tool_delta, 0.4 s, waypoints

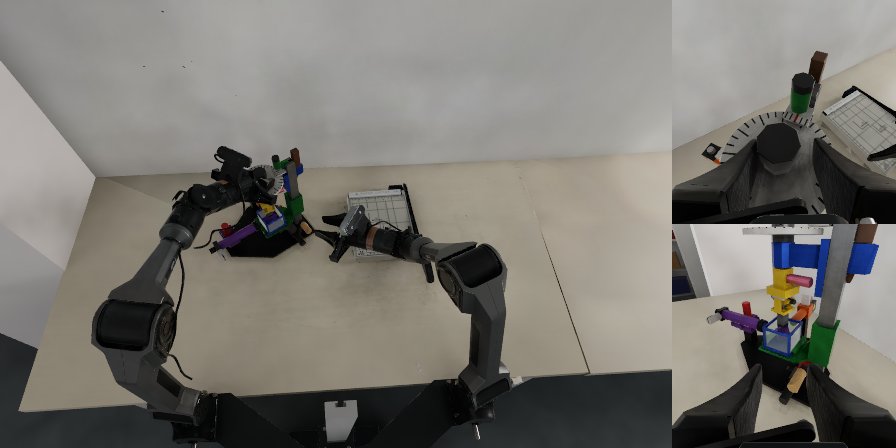R -32 868 530, -87 26 41, 43 1 90, 36. L -175 750 590, 41 56 72, 87 -1 -48, 44. Camera 992, 0 85 53, 100 0 0

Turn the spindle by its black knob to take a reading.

R500500500500500500499 L511494496470504522501
